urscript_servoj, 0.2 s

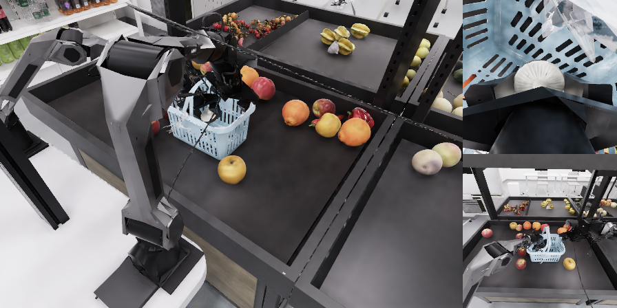R joints 14 98 -70 -1 42 17, 400 -198 231, 42 8 -90, 2 100 10, 62. L joints -38 143 -107 6 34 -65, 465 -44 80, 40 -23 -89, -32 87 -37, 67. Camera -153 -583 700, 57 42 -70, 58 -81 0
servoj([0.2445, 1.7153, -1.2255, -0.0116, 0.7280, 0.2883]) # right
rq_move(71) # right
servoj([-0.6608, 2.4891, -1.8751, 0.0980, 0.5964, -1.1346]) # left
rq_move(56) # left

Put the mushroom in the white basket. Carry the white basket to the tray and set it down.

rq_move(70) # right
servoj([-0.6663, 2.5125, -1.8436, 0.1281, 0.4860, -0.9535]) # left
rq_move(177) # left
